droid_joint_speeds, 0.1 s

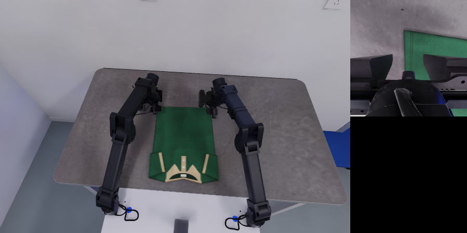R joints 15 148 140 -59 -11 -78, 556 -113 47, 29 29 -91, -95 -5 -32, 52. L joints -13 147 139 -65 12 -104, 545 153 46, 22 -27 -94, -97 -4 -22, 51. Camera -138 25 972, 55 4 -83, 8 -100 1

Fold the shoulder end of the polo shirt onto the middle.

[0.01, -0.01, -0.29, 0.38, -0.04, 0.02, 0.40, -0.05, 0.09, -0.03, 0.19, -0.03, -0.05, 0.40]
